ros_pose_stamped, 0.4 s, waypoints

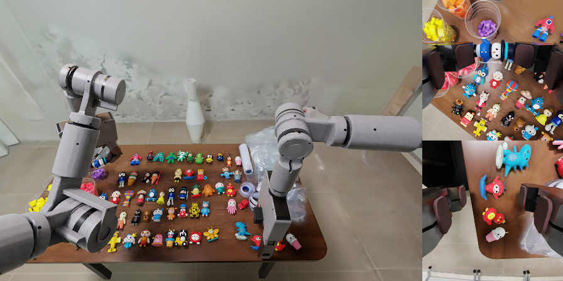R 347 -170 63, 0 0 -100, 100 -8 0, 101. L 607 462 161, 20 29 -94, 55 -83 -14, 42. Base. Camera 60 1 796, 73 0 -68, 0 -100 -1
right_pose: {position: {x: 0.3468, y: -0.1699, z: 0.0631}, orientation: {x: 0.736, y: 0.677, z: -0.002, w: 0.000}}
right_gripper: {position: 0.1010}
left_pose: {position: {x: 0.6067, y: 0.4617, z: 0.1611}, orientation: {x: -0.945, y: -0.273, z: -0.138, w: 0.112}}
left_gripper: {position: 0.0418}
base: {forward: 0.0000, left: 0.0000, turn_left: 0.000}

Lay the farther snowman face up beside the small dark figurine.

right_pose: {position: {x: 0.3467, y: -0.1697, z: 0.0629}, orientation: {x: 0.736, y: 0.677, z: -0.003, w: 0.000}}
left_pose: {position: {x: 0.4820, y: 0.5430, z: 0.1446}, orientation: {x: -0.951, y: -0.258, z: -0.066, w: 0.159}}
left_gripper: {position: 0.0407}
